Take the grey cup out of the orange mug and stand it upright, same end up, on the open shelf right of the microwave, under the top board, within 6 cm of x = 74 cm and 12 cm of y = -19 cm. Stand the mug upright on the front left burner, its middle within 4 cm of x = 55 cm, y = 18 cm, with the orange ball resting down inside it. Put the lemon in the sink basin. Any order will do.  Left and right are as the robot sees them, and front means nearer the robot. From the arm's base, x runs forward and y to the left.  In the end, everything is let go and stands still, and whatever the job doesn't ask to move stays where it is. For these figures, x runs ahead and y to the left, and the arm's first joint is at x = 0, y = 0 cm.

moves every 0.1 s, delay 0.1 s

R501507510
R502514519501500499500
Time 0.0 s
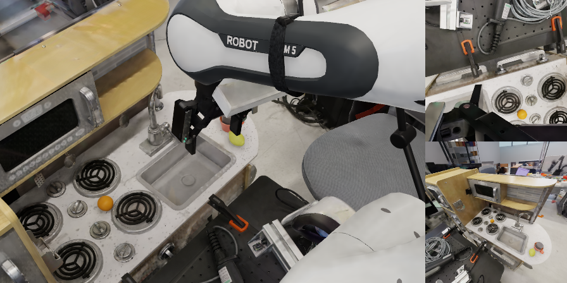C550 R501653376494599486419487443088e571562287

R505528540501499498500
R509540557502499497500
R512550572501498496500
R513555580501498495500
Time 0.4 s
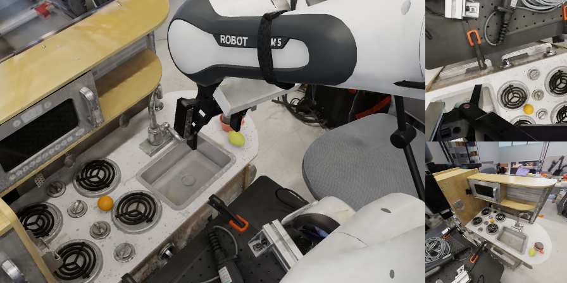C550 R501660385494599489418488444088e566559294

R512557585501497494500
R511557587501497493500
R511557587501497493500
R510557588501497493500
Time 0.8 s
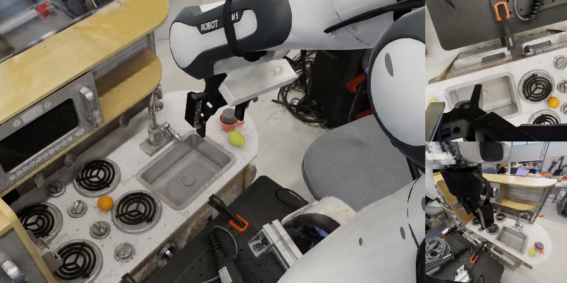C550 R505675406497600491418492443088e552555315

R510557588501497494500
R508558588502497495500
R508558588502497496500
R508558587502498496500
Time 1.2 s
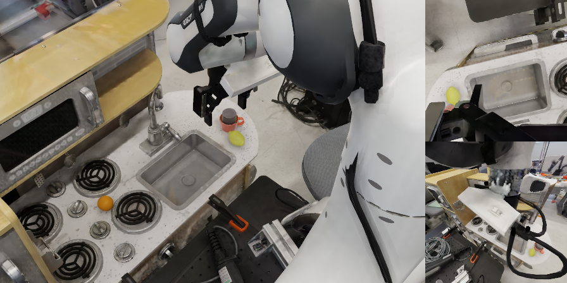C550 R508691429503600493419498442088e535559339

R508558587502498496500
R508559587502498497500
R507563583502497497500
R506568580502497497500
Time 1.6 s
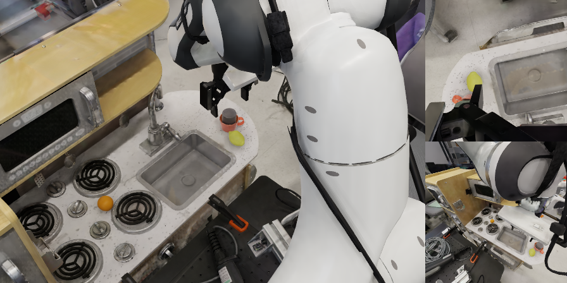C550 R512707451508600495419503441088e524573359

R506576570502497497500
R506583562502498498500
R506586549503498498500
R507586539503498499500
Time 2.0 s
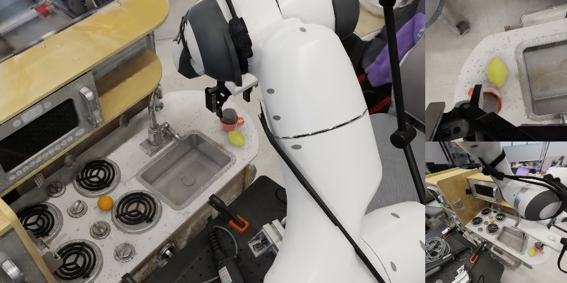C550 R515728468512599496420508440088e519592376

R504571527503498499500
R502554520
R498530515
R496511513
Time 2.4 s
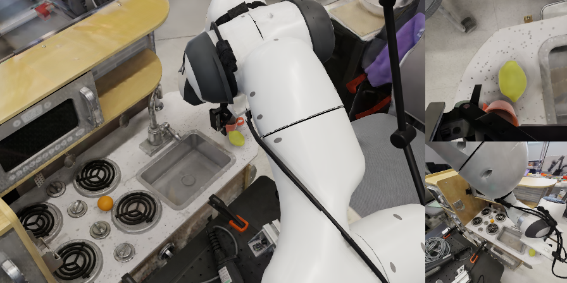C550 R518750473515599498422511439088e517609384

R495500511
R495495508
R496496505
R497497503
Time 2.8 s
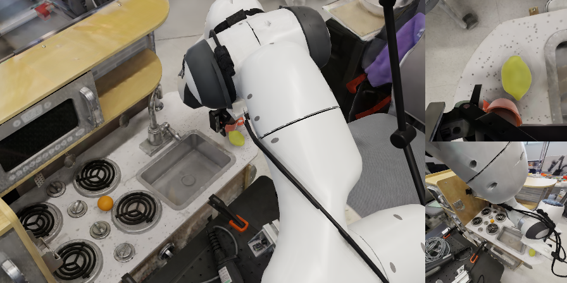C550 R518752476515599500422512439088e517613386

R498498502
hold
hold
hold
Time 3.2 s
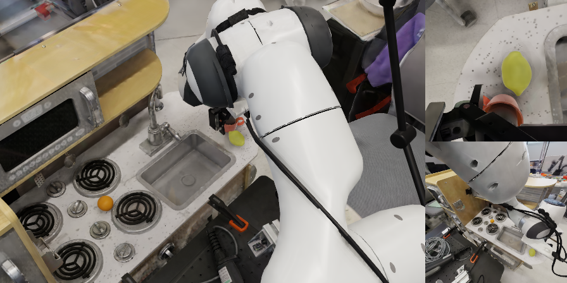C550 R517752477514599500421511439088e518613386

R500499498
R500499498
R500499498
R500499498
R500499498
R500499498
hold
R502510501499496501485
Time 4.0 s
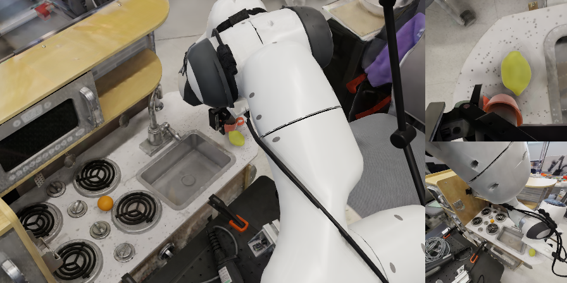C550 R517752477513599500422510439088e518613386

R504521503499492502485
R506535505499491502481
R508547508500492502490
R507546510501494501493
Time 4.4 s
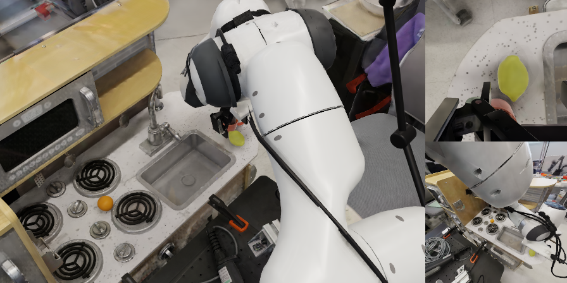C550 R518755475512599498425507434069e519615387

R505541511503496500500
R502528512503498500500
R500517512503498499500
R499509512503499500500
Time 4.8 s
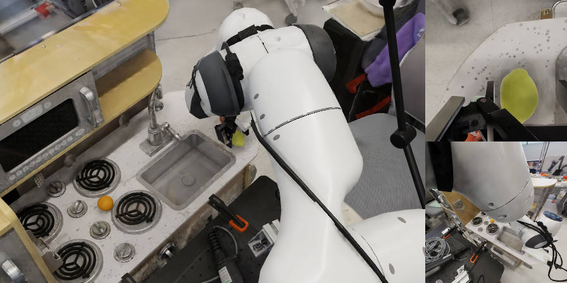C550 R520765475511599497427506431066e521622389

R499506510503499500500
R500505508503499499460
R501506507502499499460
R502507506502499499460
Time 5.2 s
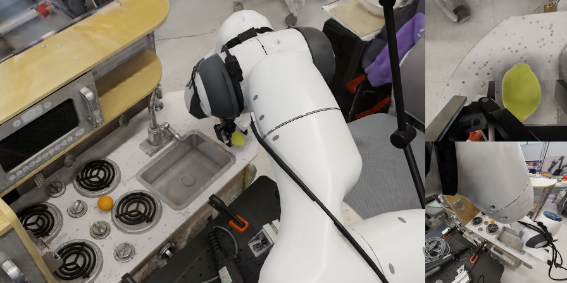C550 R519766477511599498428506431058e521624390

R502506504502499499460
R502504503501500499460
R501503501501500500463
R501503500500500500465
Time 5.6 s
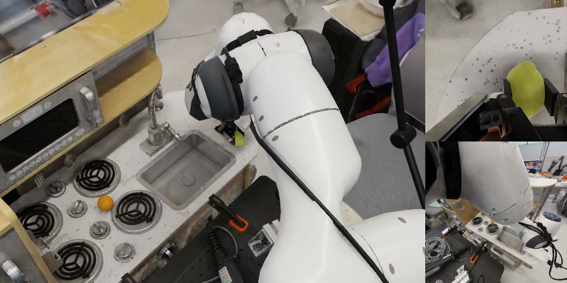C550 R519767478511599500428508431035e521625390

R501503499500501500465
R501503499500501500465
R501503499
R501503499
R501502499
R501502499
R501502499
R501502499
R501492499
R501481499
R501457499501502500490
R500434498
R489418486502504501490
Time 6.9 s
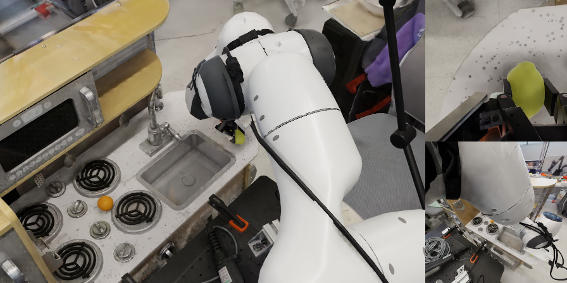C550 R519765480511599501428509431035e522623390

R477411470502505502490
R460436448503507503490
R446463432504509504490
R439490422505511505490
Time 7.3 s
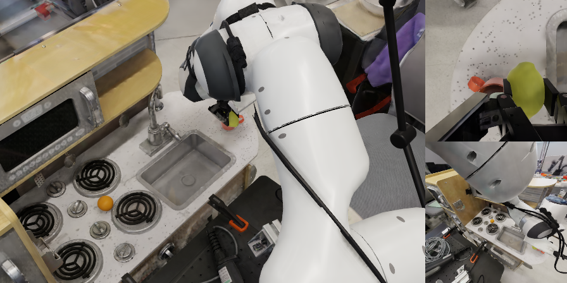C550 R512747479508599506426510434035e519610385

R438505419506512506490
R444517427506512506490
R451523436507512506490
R467533456504510504490
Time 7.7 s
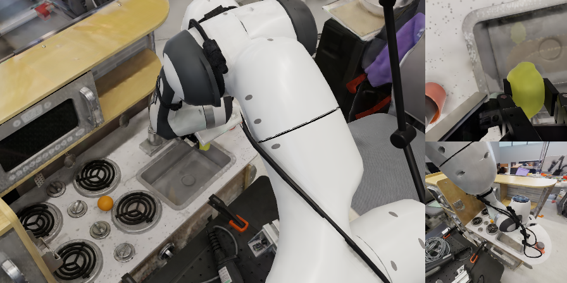C550 R491753460503599513420510441035e509605379

R480543473502507502490
R493552491501505501490
R500558505501504501490
R501552513501503501490
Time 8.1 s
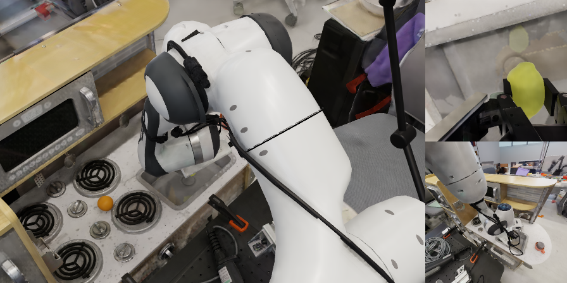C550 R484767449501599515417509445035e503613378

R500546515
R498532515
R496521513
R495509510
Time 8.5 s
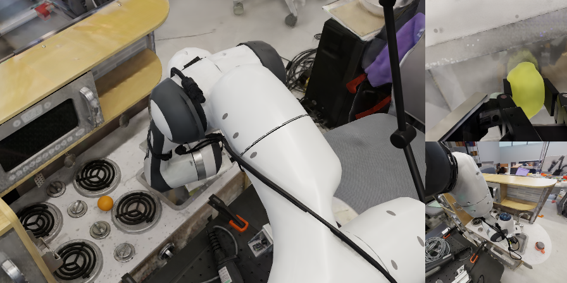C550 R486782451501599515416509446035e503626382

R495501507
R497501503499502500531
R498501500499502500531
R499501499499502500531
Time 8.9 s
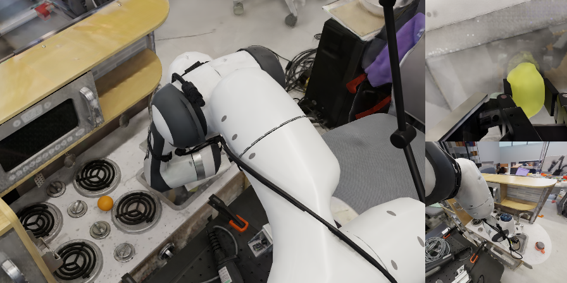C550 R485783454501599517416510446038e503629382

R499500499499502500524
R499496500499502500515
R499494501499501500507
R499494500
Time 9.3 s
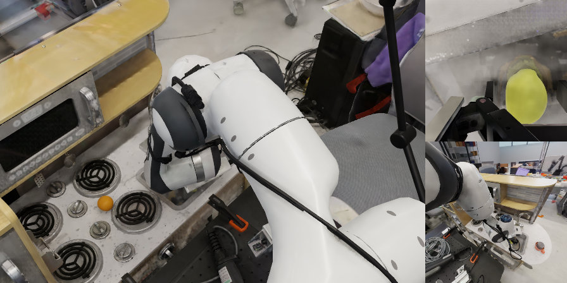C550 R485785454501599516415509448066e503631382

R500494498
R500495497
R501495497
R501496497
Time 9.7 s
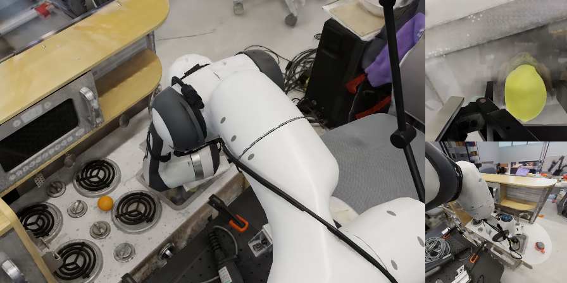C550 R484785454500599516415509448066e503631382

R502496498
R503497497
R504498497
R504499498
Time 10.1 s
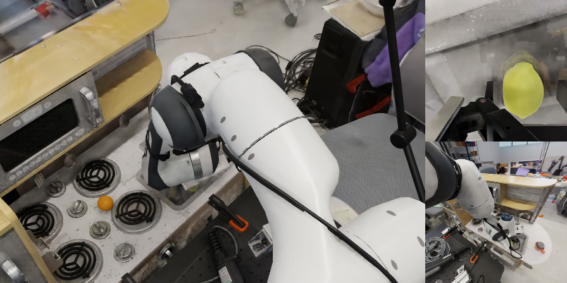C550 R484784454500599515415508448066e503630382

R503500499
hold
hold
hold
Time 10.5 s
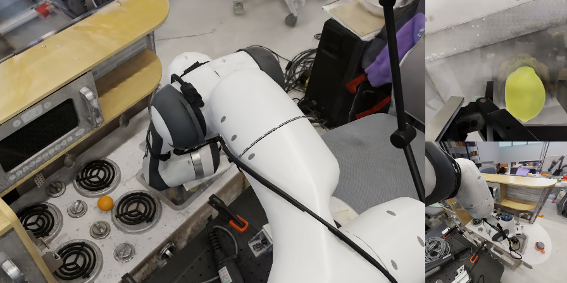C550 R485783453501599515415509448066e503628382

hold
R499488499501500500500
R499476497502502500500
R499450493503504501500
R498429489504506502500
R506414494506509502500
R514408499506511503500
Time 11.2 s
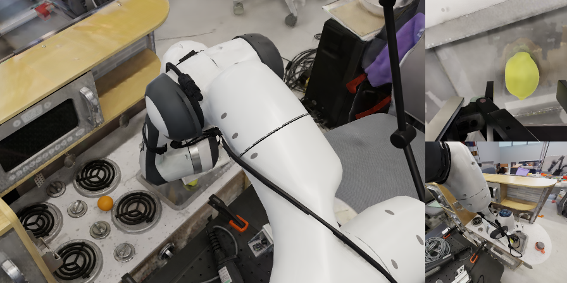C550 R484772454501598518414510450066e502619379

R525424512510518504505
R532443522514524506505
R537467533518528507509
R538486540519530507505
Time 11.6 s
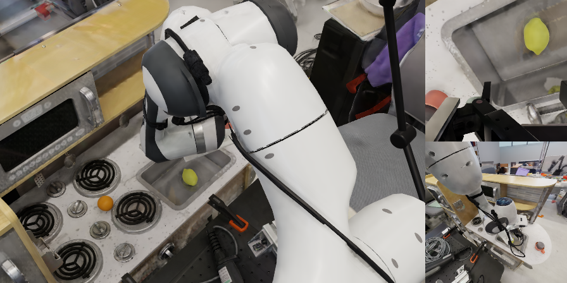C550 R490749459501596529407511465072e503603374

R536497545520530507509
R534502551521530508505
R531505554521529507510
R527507557521528507505
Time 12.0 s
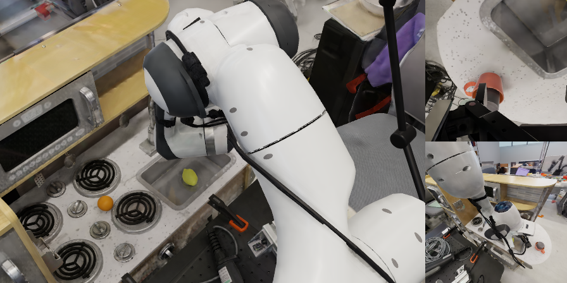C550 R504744469506589544400509496081e503604375

R519508550518522506506
R510509543516517505500
R502510531511510504500
R497509522508506503500
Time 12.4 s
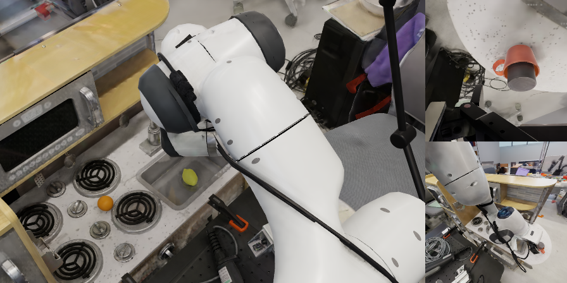C550 R512743480514583555402503519088e500612377

R494508516505503502500
R494507513504502502500
R493507511503501501500
R494507510503501501500
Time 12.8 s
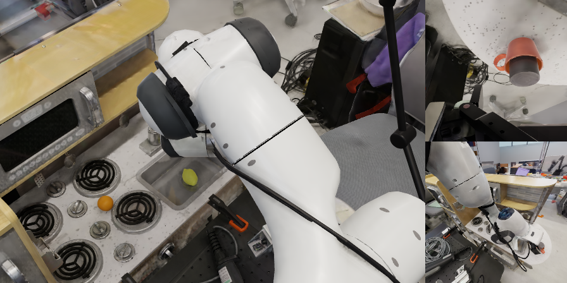C550 R513744482514581557403502522088e499615377

R495508508
R497507506
R499504504
R500501502
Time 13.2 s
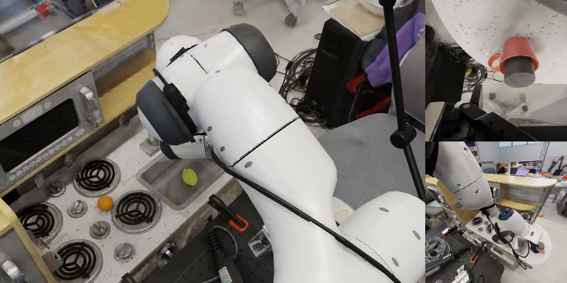C550 R511746484514580558403500523088e498618377

hold
R500497499
R500497498
R500498498
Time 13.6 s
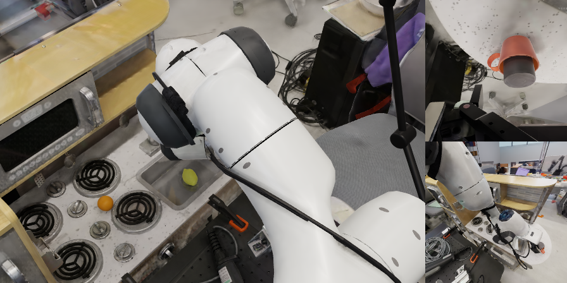C550 R511746485514579559403500523088e498620377

R500498497
R500498497
R500498497
R500498497
R500498497
R502505507501499500491
R503513517503498500491
R506524528503497499489
R507535537504496499500
R506538536503496499500
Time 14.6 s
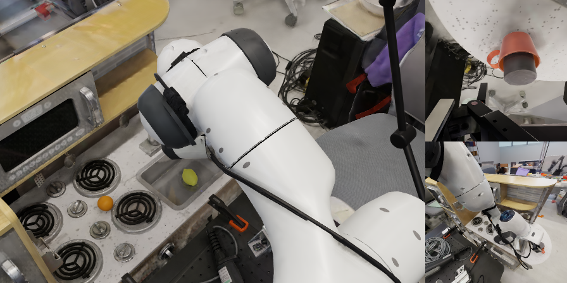C550 R512747488514579560403500523076e499622378

R505538532502497499500
R501529523501497500500
R498521516
R497514512
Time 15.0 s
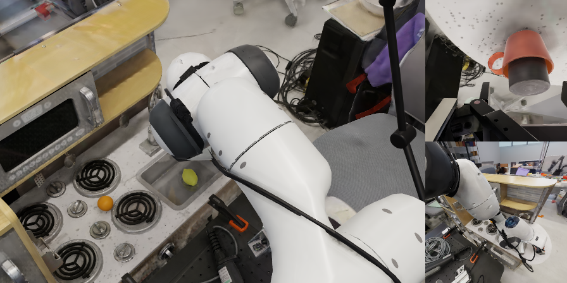C550 R514754494514577562402500522074e501632381

R497511509
R498510507500499500460
R499511506499499500460
R500510504500499500460
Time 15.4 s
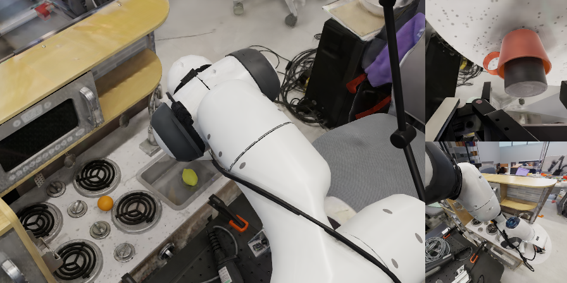C550 R513755496513577563402500521067e502634382

R501508503500499500460
R502504502500500500460
R500501501500500500460
R499499500500500500463
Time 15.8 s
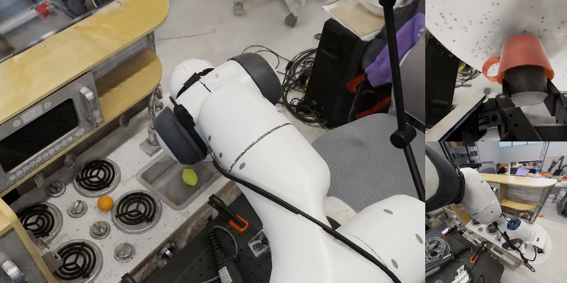C550 R514757497513577563402500520037e503636382

R499500499500500500463
R499500498500500500463
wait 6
R500489496
R500479495
R501466494
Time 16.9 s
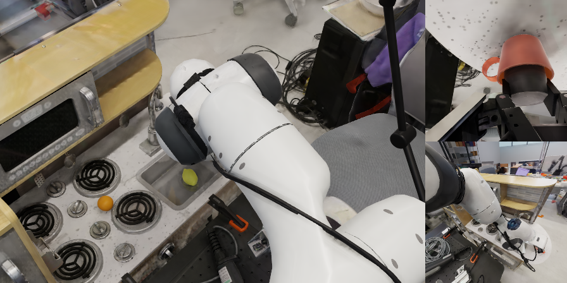C550 R513757497513577563402500520037e503636382

R502455493
R503445491499498500490
R504440490499495500490
R503427484499486499490
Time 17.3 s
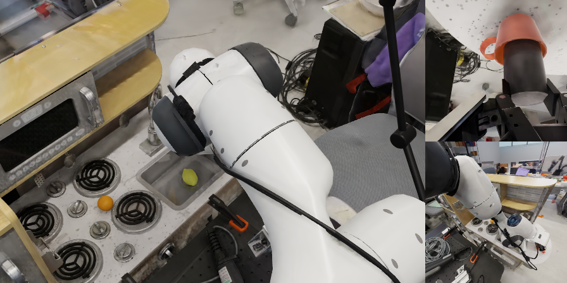C550 R512748498512576564402499519037e504628382

R501417479499478500490
R492411466499472500490
R483406456499469500490
R468413441499467499490
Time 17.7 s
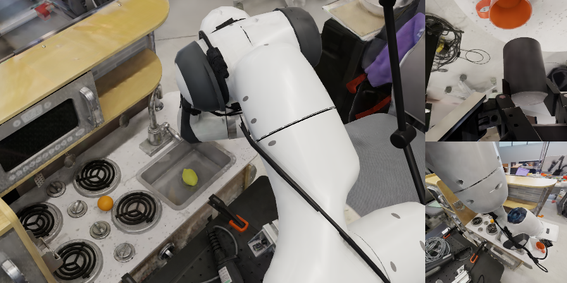C550 R510730496499575566400498500037e515609383

R455423430500466498490
R447434423501465498490
R447442421501465498490
R450446424502466498490
